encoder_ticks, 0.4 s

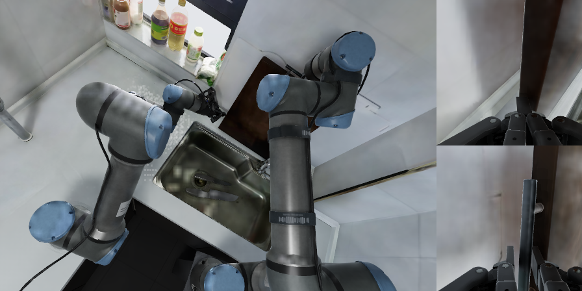R joints -68 -91 -75 -71 72 114, 647 -249 720, 59 -10 -80, -79 11 -60, 19. L joints -92 -128 -106 6 42 38, 672 -78 312, 42 -76 -50, -87 -49 0, 0. Camera 4 0 1210, 48 -11 -87, 31 -91 28
1269,1010,1198,1238,2868,3345,19,1000,596,842,2120,2526,2480,0

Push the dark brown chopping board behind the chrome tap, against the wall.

1237,1017,1188,1249,2885,3316,19,970,587,853,2140,2546,2448,0
